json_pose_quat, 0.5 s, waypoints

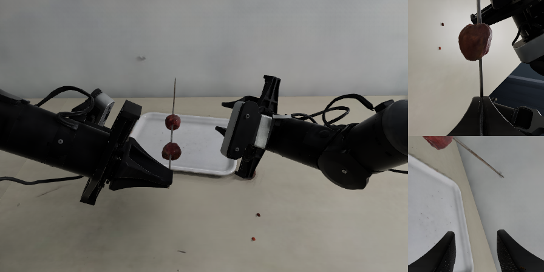R 425 -63 151, 74 61 -27, 52 -27 81, 37. L 268 36 177, 3 -86 -50, 2 -50 86, 2. Camera 1 -18 459, 77 -1 -63, -2 -100 -1
{"right": {"position": [0.425, -0.063, 0.151], "rotation": [0.095, 0.527, 0.597, 0.597], "gripper": 0.037}, "left": {"position": [0.268, 0.036, 0.177], "rotation": [0.499, 0.866, 0.016, 0.005], "gripper": 0.002}}

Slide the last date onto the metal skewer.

{"right": {"position": [0.419, -0.107, 0.086], "rotation": [-0.041, 0.797, 0.350, 0.490], "gripper": 0.042}, "left": {"position": [0.268, 0.036, 0.176], "rotation": [0.499, 0.867, 0.017, 0.005], "gripper": 0.000}}
